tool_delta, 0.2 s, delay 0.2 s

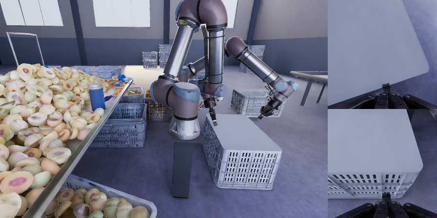R 745 513 1107, -53 85 2, 4 0 100, 1. L 339 477 921, 24 88 -41, -30 -34 -89, 0. Camera 804, 0 38 93, 100 -1 0

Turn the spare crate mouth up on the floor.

R445501642500501499499 L392430655515533503500
